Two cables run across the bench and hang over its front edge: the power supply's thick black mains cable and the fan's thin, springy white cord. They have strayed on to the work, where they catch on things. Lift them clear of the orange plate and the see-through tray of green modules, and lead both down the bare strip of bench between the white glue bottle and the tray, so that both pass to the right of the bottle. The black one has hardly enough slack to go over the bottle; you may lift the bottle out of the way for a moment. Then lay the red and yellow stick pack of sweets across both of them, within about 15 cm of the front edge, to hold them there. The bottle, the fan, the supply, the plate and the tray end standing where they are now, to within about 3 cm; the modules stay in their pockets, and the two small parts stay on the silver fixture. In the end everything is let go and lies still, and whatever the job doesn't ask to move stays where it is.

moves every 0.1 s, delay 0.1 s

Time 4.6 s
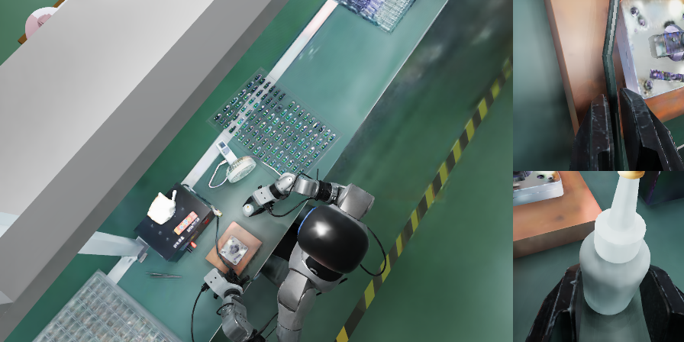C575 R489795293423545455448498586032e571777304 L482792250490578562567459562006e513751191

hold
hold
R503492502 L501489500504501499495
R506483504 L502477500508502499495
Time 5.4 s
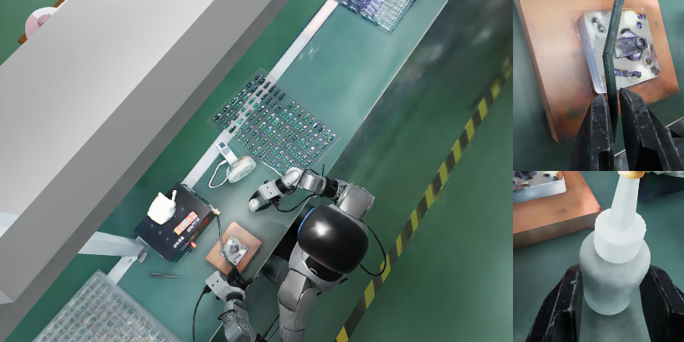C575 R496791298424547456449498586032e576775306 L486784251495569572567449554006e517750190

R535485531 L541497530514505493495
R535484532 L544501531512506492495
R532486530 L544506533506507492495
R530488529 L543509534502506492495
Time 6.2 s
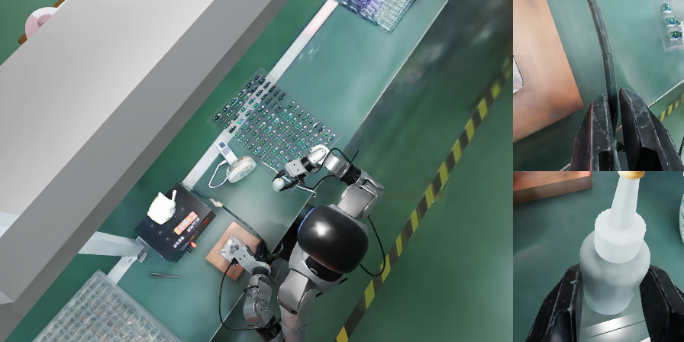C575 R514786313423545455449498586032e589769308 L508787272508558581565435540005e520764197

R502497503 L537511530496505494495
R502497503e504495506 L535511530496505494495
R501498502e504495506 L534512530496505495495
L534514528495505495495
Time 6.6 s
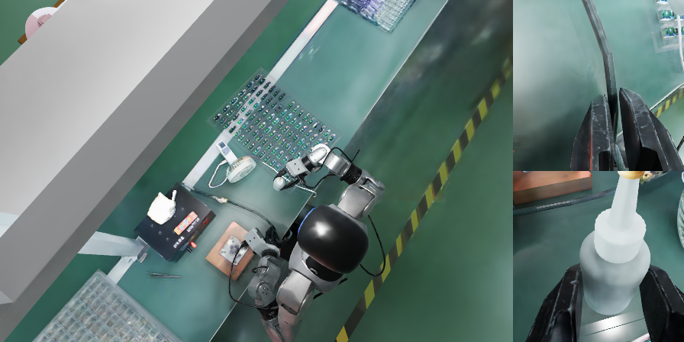C575 R514785314423545455449498586032e589769309 L516790284511561579564435542005e518773208

L533514527495506496495
L532512526495506496495
L526507516497506496495
L521502507499506497495
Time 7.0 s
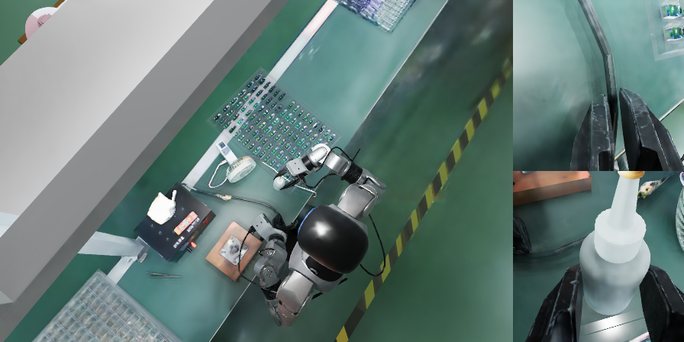C575 R514785314423545455449498586032e590768309 L521795293512566574562437546005e519779218

L517499501501506498495
L516496502502506497495
L516495502503506497495
L516495502503506497495
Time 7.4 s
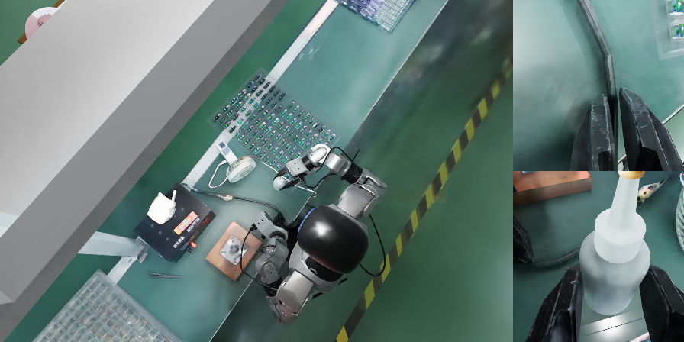C575 R514785314423545455449498586032e590768309 L522796294512567573563438547005e520780220

L514495502502505497495
L511497501502504498495
L508497500501503498495
L506498500
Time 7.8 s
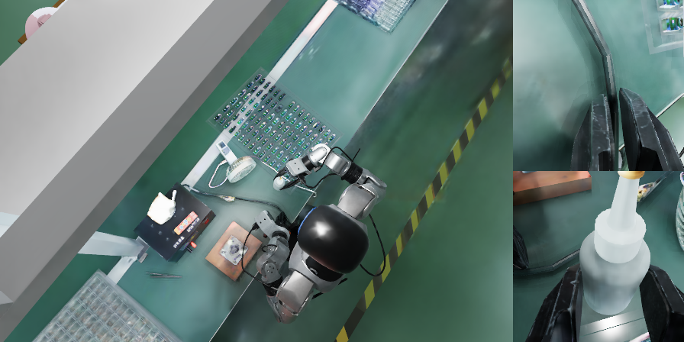C575 R514785314423545455449498586032e590768309 L525795294517565574563435543003e520780220

L497501499
L492503499498497502500
L493503499499497502500
L500500500500500500500
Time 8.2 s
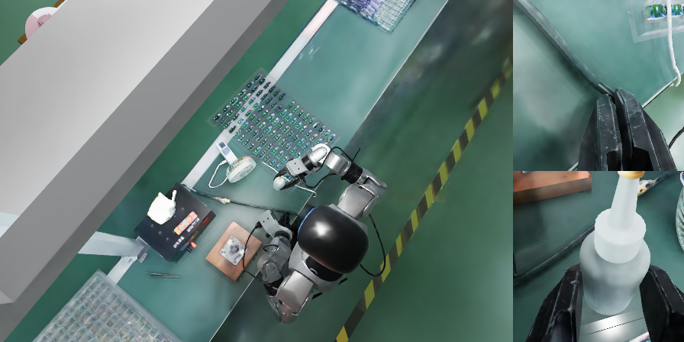C575 R514785314423545455449498586032e590768309 L527795294520564574563434541000e520780220

L500500500
hold
hold
L496490498503502502500
L491480497506503504500
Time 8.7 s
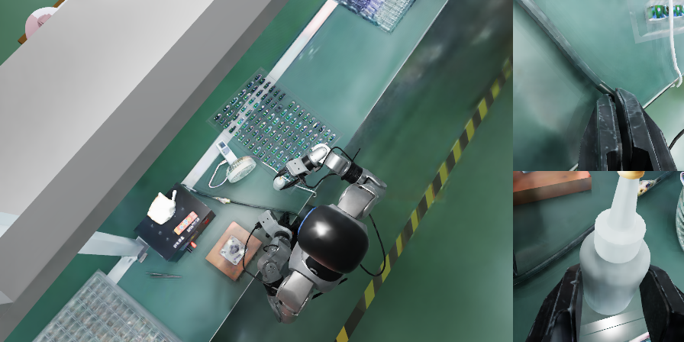C575 R514785314423545455449498586032e590768309 L527795294520564574563434541000e520780220

L481472493510503506514
L474470491512503507507
L460467485515503508508
L449463481518503509500
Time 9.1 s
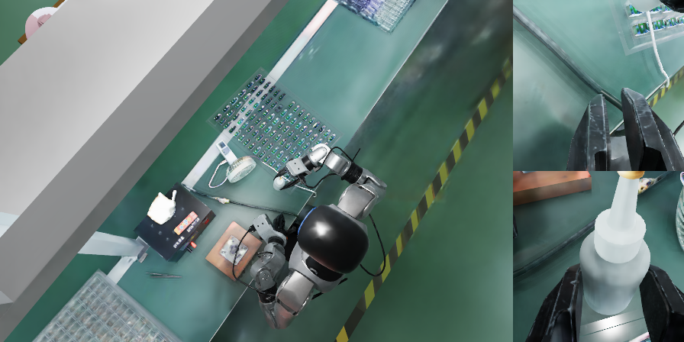C575 R514785314423545455449498586032e590768309 L520787291519558579570435531008e514777215

R491500492 L441463475519503510512
R483499484 L439465471518502511509
R474499474 L435476461510499517505
R470500470 L436484452504497521500
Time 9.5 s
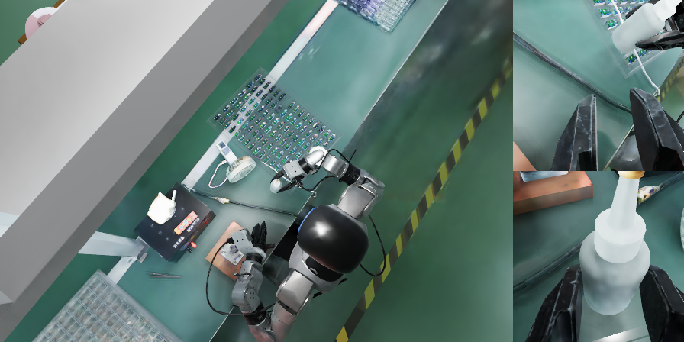C575 R511785310422544455449498586032e588769309 L504776281519542589577438512019e509769205

R468502469 L438488447500496524500
R469504470 L436488445499496526500
R470507472 L442488451500496525500
R471508473 L448489456500497523500
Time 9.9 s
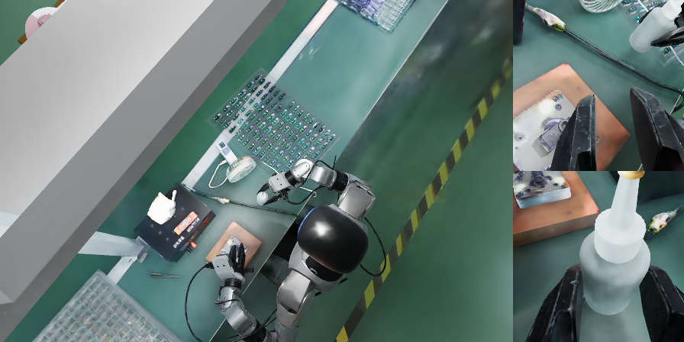C575 R499785300422544455449498586032e580773309 L487773264510543590589456512019e512760196

R474510476 L466491473500497515500
R476511478 L478494485499497509500
R485507486 L489495493499497505500
R493503493 L490497494499497504500
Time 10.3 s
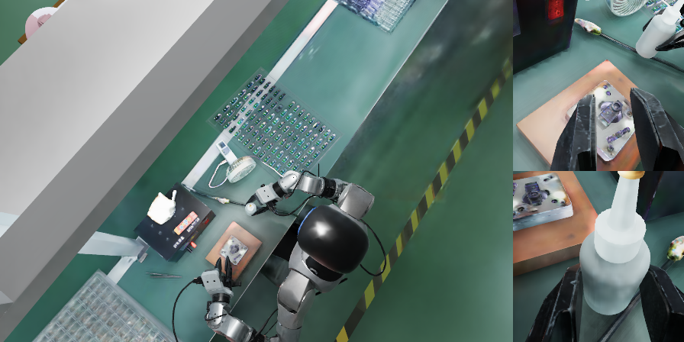C575 R491788292423545455449499586032e572776307 L479772256503543590594468512019e513757194

R497500498 L491496494499497504500
R497498499 L491497495499498503500
R498498499 L493498496
R499499499 L496499497
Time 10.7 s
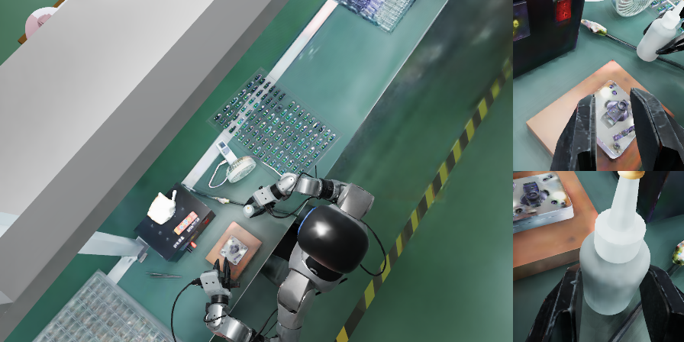C575 R490789291423546455449499586032e571776307 L477772255501544590594470513019e513757194

R499498499 L498499499
R499498499
R499498499
hold
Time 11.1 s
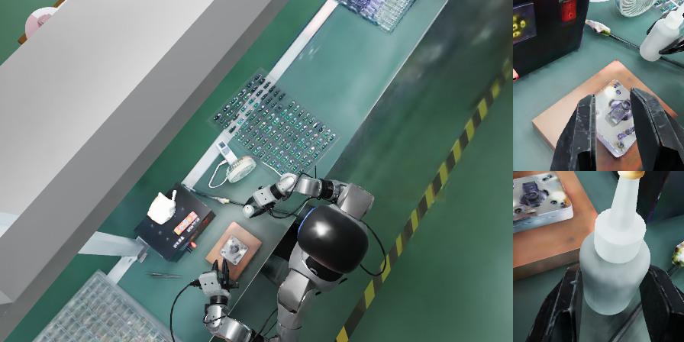C575 R490789291423546455449498586032e571776307 L477771255500544590595471514019e513757194

hold
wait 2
R499509500
R497518500
R497521500
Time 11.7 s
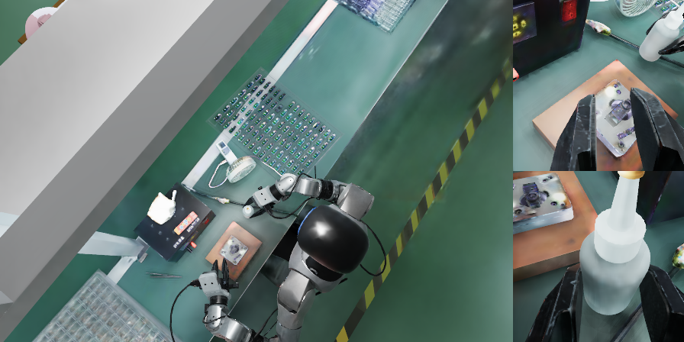C575 R489790291423545455448498586032e571776307 L476771255500544590595471514019e513757194

R499519500
R500511500
R501505500
R501502500
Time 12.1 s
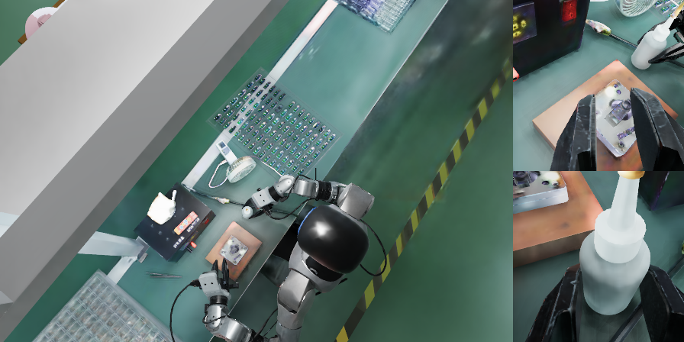C575 R488795291423545455448497586032e571776306 L476771255500544590595471514019e513757194

hold
hold
R501502500
hold
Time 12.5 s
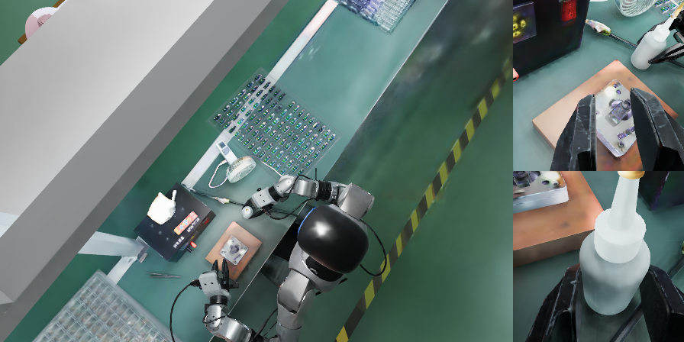C575 R488795291423545455448497586032e571776306 L476771255500544590595471514019e513757194

hold
hold
hold
R500500500500500500526
R500500500500500500526
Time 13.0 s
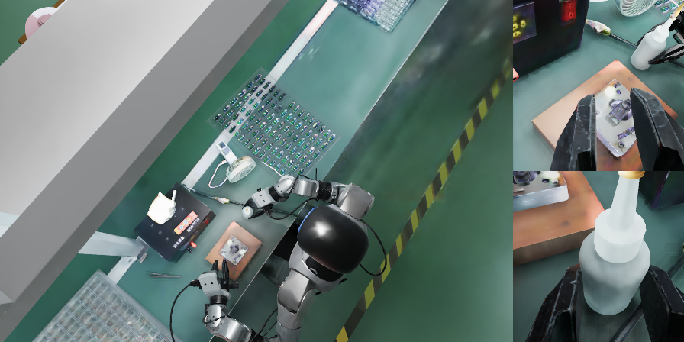C575 R489795291423545455448498586036e571776306 L476771255500544590595471514019e513757194

R500500500500500500517
hold
hold
hold
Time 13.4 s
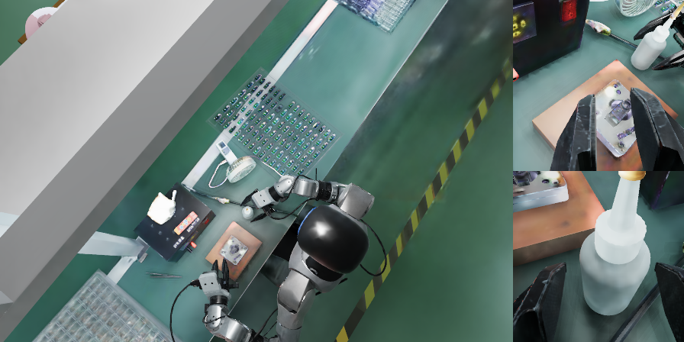C575 R489795291423545455448497586056e572776306 L476771255500544590595471514019e513757194

hold
R509492506
R519484512
R526477519499501500500
R527474521498502500500
R528478531495510498494
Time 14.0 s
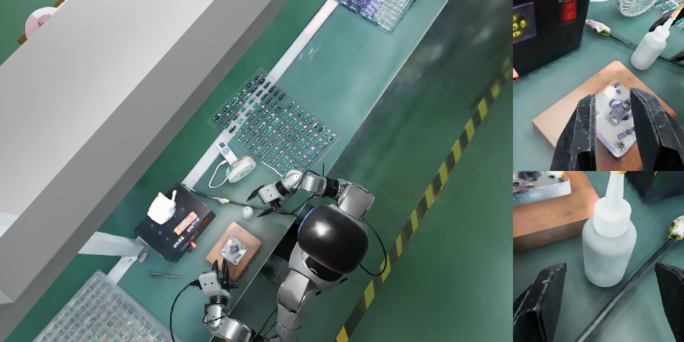C575 R495791296423546456449497586056e577775307 L476771255500544590595471514019e513757194

R530483541492519496494
R532487551489525494489
R533489557488528493491
R529495553488529492487
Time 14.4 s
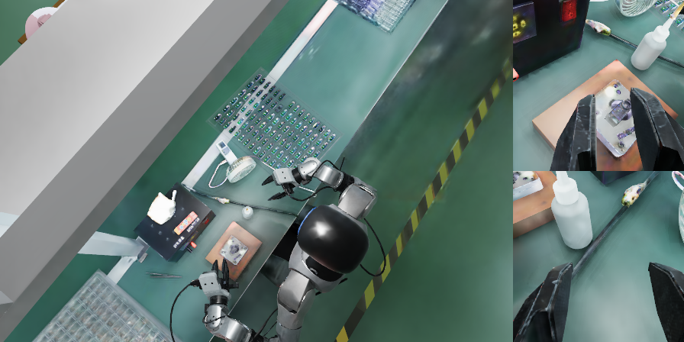C575 R506786311417547470470509595046e584773305 L476771255500544590595471514019e513757194

R526501547487530492491
R519507536487529492488
R516512530487529492492
R511512522490524493492
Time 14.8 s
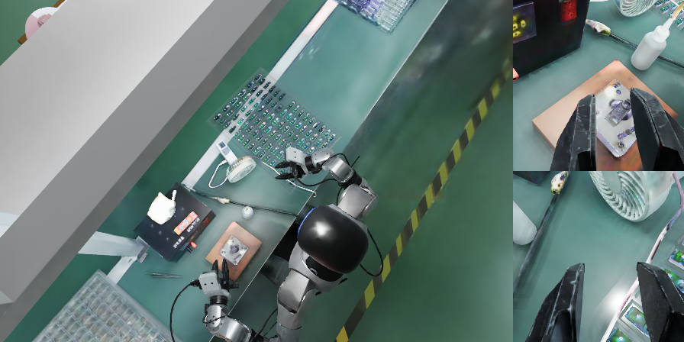C575 R513787327415552492506525597030e585773303 L476771255500544590595471514019e513757194

R509511517492519494495
R506507510496510496500
R504504505498505498500
R503501502
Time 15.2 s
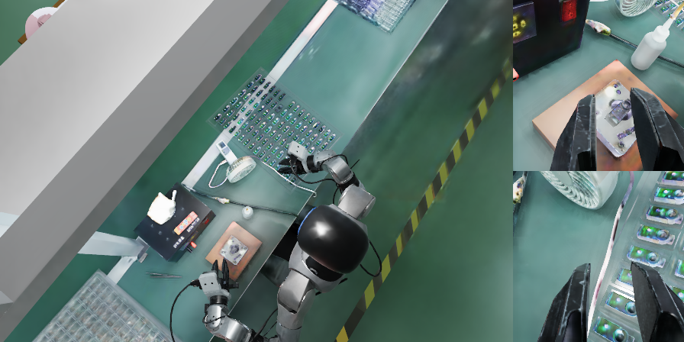C575 R516790332418556504526532591024e581775301 L476771255500544590595471514019e513757194

R502501502
R502500501
R502500501
hold
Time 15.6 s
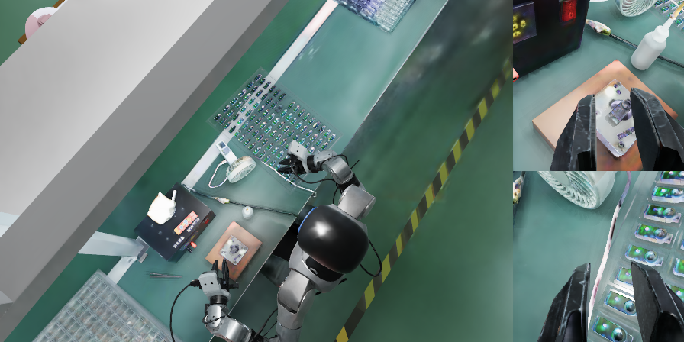C575 R516790333418557505528532591024e582775301 L476771255500544590595471514019e513757194

hold
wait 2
Re512493508
Re524486514
R497499497e529480519
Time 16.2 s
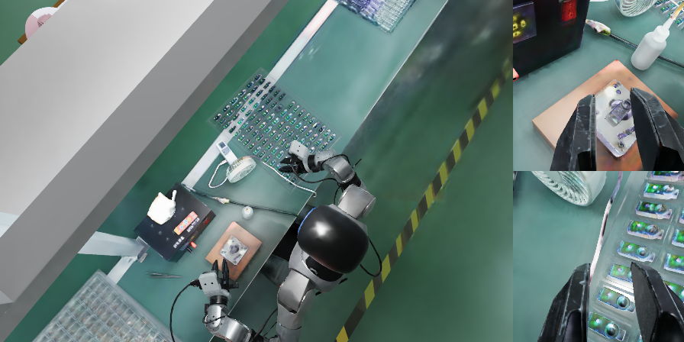C575 R517791334419559507529530591024e584774302 L476771255500544590595471514019e513757194

R495498496498499502500e527477519
R498499498e526473521
Re525471521
R502501502
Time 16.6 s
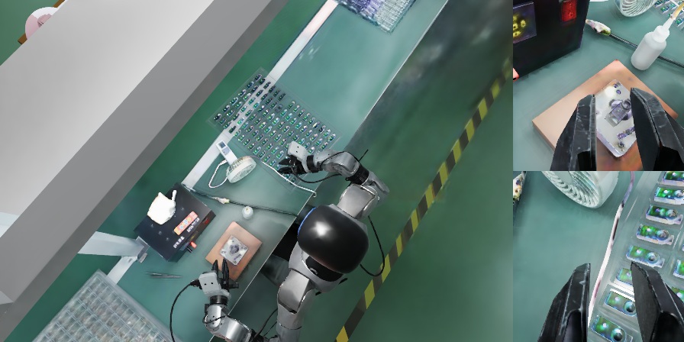C575 R516790332418557504525530592024e592767307 L476771255500544590595471514019e513757194

R502501503498503499500
R503502504499503499500
R504502504
R503501503
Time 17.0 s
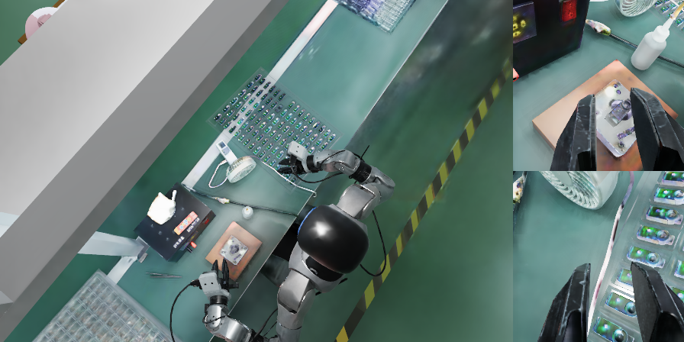C575 R516790332418557504527531591024e595764310 L476771255500544590595471514019e513757194

hold
hold
hold
hold
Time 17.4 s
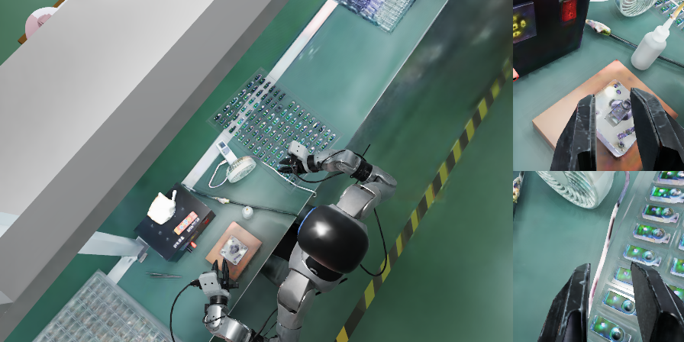C575 R516790333418557505527532591024e596763311 L476771255500544590595471514019e513757194

hold
R495504500499503495500
R489507499497506492500
R487509497495507490500
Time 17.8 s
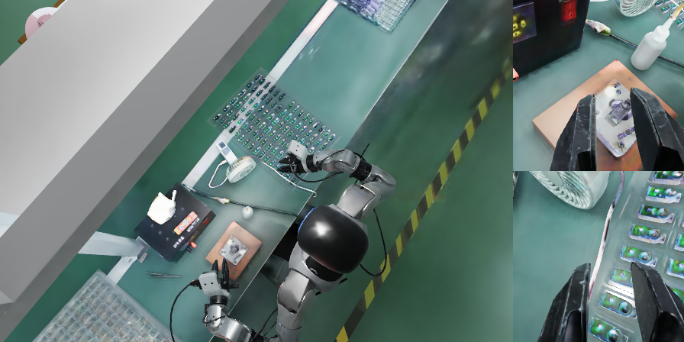C575 R515791334420559508531531590024e594763312 L476771255500544590595471514019e513757194

R490511495495506489500
R493510496496505490500
R495509496497502494500
R496508498498500497500
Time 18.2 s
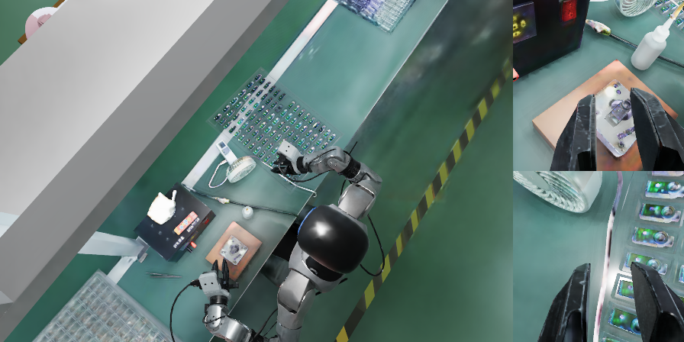C575 R511794334427568511541531586024e586767314 L476771255500544590595471514019e513757194

R495507500
R494506501
R493506502
R494504501
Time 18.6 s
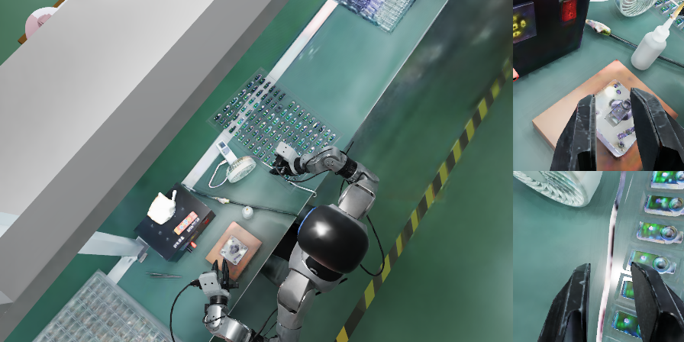C575 R510796333429569509542532585024e585768315 L476771255500544590595471514019e513757194

R496502501501500501475
R497500501501500501475
R498499501501500501489
hold
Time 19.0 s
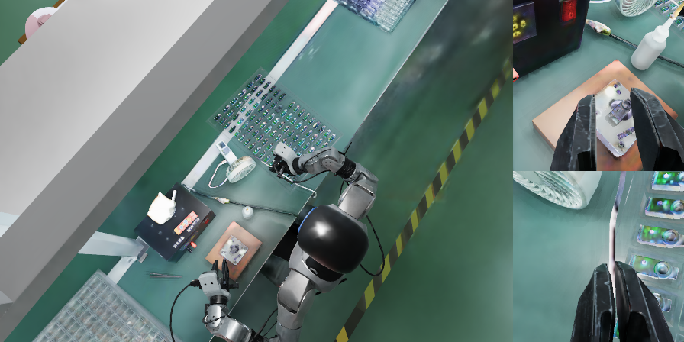C575 R509797333428569509542532585002e584769315 L476771255500544590595471514019e513757194

hold
hold
hold
hold
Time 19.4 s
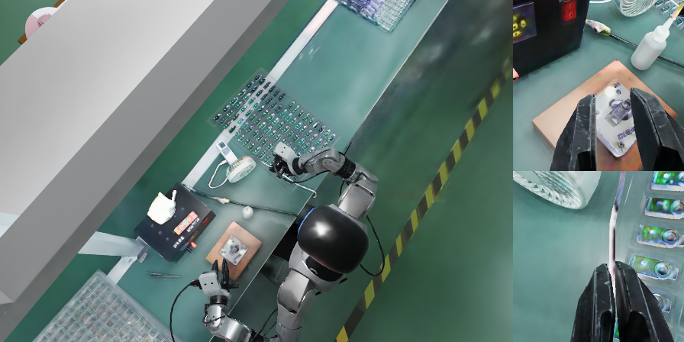C575 R509797333428569510542531585002e584769314 L476771255500544590595471514019e513757194

hold
hold
R498485497500500504498
R496471495500500508498
R495456492499501512498
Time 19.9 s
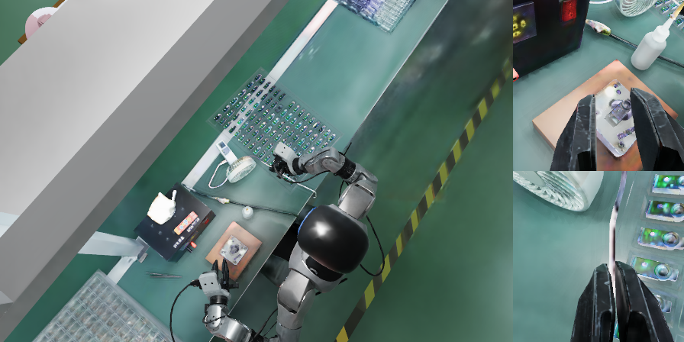C575 R509795333427568510541531586002e584769314 L476771255500544590595471514019e513757194

R495451491499501513498
R495455480498498513498
R494461472497496512498
R494475462494494509498
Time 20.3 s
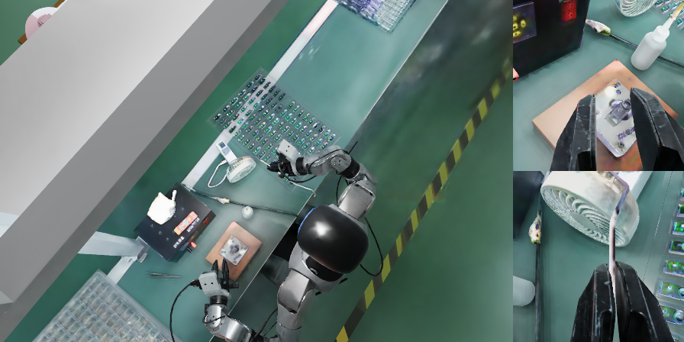C575 R506779329418556510536537586002e584769314 L476771255500544590595471514019e513757194

R494488456492492506498
R495497454492491503498
R495501455493491502498
R498502470495494501498
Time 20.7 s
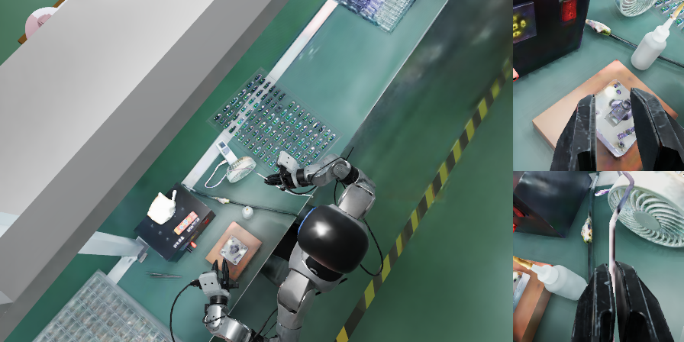C575 R504774315413549500525546585002e583771311 L476771255500544590595471514019e513757194

R500502485497497500498
R501503496
R501503497
R501503498
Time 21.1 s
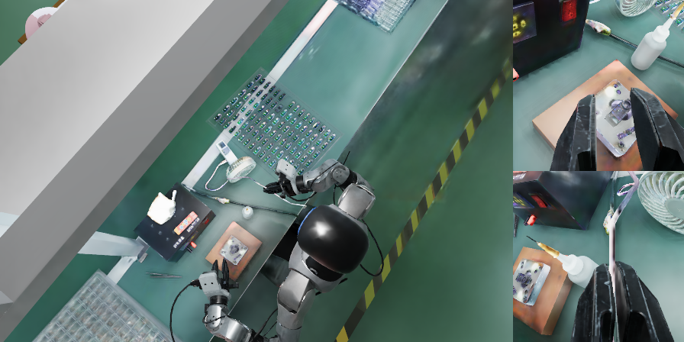C575 R503774309412548495521548585002e582772309 L476771255500544590595471514019e513757194

R501502498
R501502498
hold
hold
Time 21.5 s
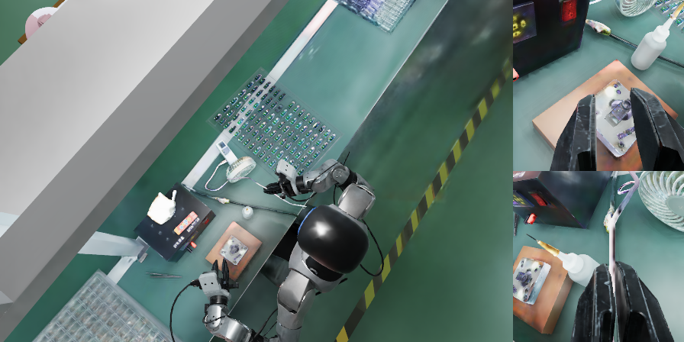C575 R503774309412548495522549585002e582772309 L476771255500544590595471514019e513757194

hold
hold
R502511498501500495498
R505521496501500489498
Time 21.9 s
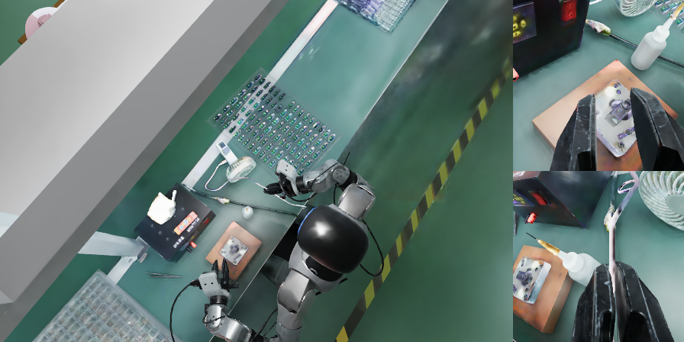C575 R503774309413549494522549585002e582772308 L476771255500544590595471514019e513757194

R508532495501501484498
R509537494501501482498
R508537494501500485498
R507537496501500487498
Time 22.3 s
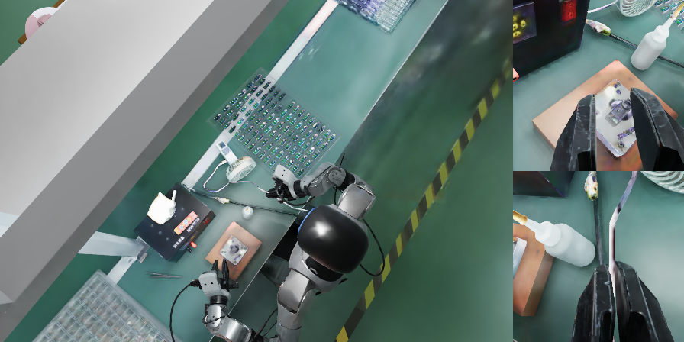C575 R506785307422563496531544585002e582773308 L476771255500544590595471514019e513757194

R506535498501500489498
R505534499501500489498
R504522500501500493498
R502510500501500496498
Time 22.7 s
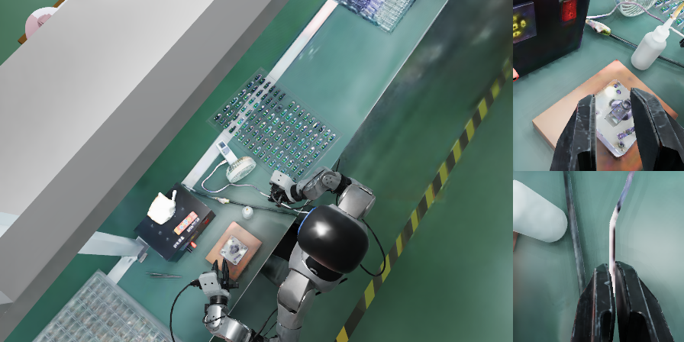C575 R508798307432573497537538585002e582774305 L476771255500544590595471514019e513757194

R501502499501499499524
R500500499500499500524
R499499499500499501516
hold
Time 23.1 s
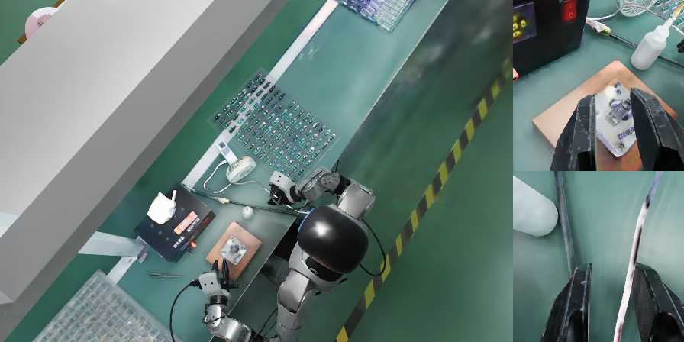C575 R508799306433574496537538585024e581774305 L476771255500544590595471514019e513757194

hold
hold
hold
R501490499501497501500
R502480498501493502500
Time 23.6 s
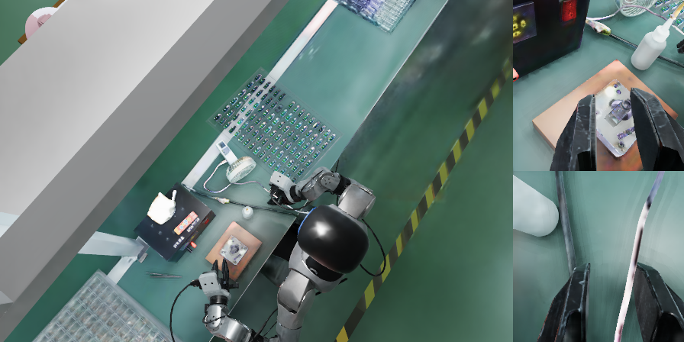C575 R508799307433574497537537585025e581774306 L476771255500544590595471514019e513757194

R501473496500490504500
R500473497500489506500
R498473497502487509500
R496472498504484511500e503487522
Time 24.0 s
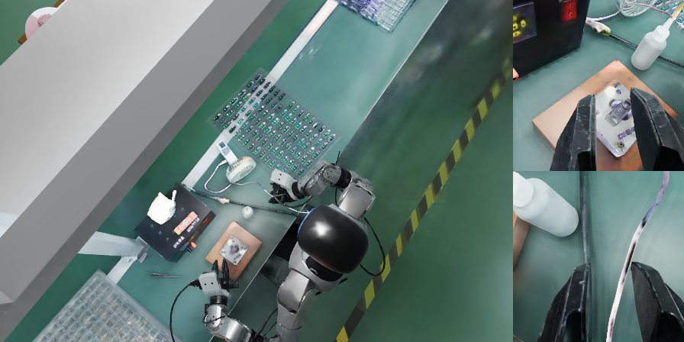C575 R508791306430571491525536590025e581771312 L476771255500544590595471514019e513757194

R495475499504485511500e503487520
R495479500504488509500
R496487502502495506500
R498494504502499503500
